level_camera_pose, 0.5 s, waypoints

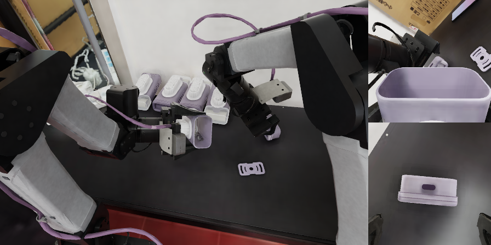R 169 490 425, 52 84 14, 29 -2 -96, 89. L 1 433 352, 98 19 10, -9 78 -62, 72. Camera 562, -6 75 65, 100 8 0
R542623356552584514529498404089 L500608338598519510491578438072

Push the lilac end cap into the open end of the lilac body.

R545624358562577512520499402090 L500608338598519510491578438031
